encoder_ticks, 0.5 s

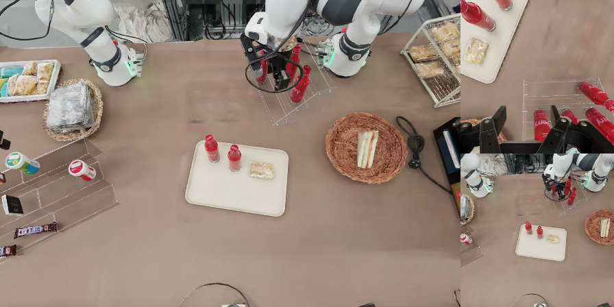R joints -16 -11 -33 -126 -8 112 28, 297 -375 303, -5 3 -100, -96 -28 4, 62. Camera 806 -494 950, -37 -3 -93, 0 100 -4
1863,1921,1675,619,1956,3325,2365,62

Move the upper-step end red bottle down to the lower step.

1803,1582,1775,333,1856,3312,2480,62
